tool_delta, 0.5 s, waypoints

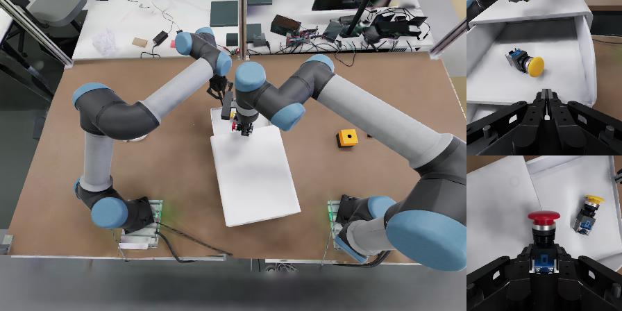R 19 692 345, -1 100 0, 16 0 99, 27. L -78 784 521, 25 57 -78, -96 7 -26, 1. Camera 1033, -4 95 32, 100 5 0

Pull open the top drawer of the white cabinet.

R527548501500500500473 L476498449507500499499
